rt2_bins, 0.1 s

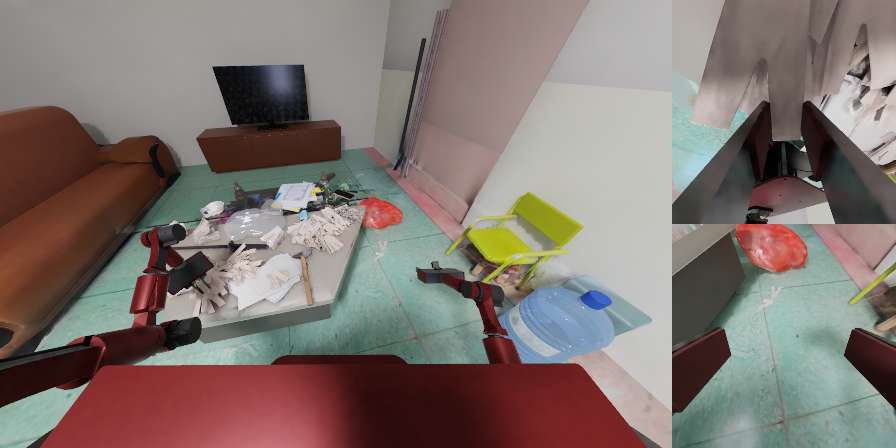R 628 -434 39, 74 -1 -67, 0 -100 1, 91. L 512 568 86, -6 -17 -98, 78 -62 6, 23. Base. Camera 91 0 809, 75 1 -66, 0 -100 -1

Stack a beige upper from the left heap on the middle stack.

0 128 128 128 128 128 128 1 128 127 130 128 128 128 206 128 128 128
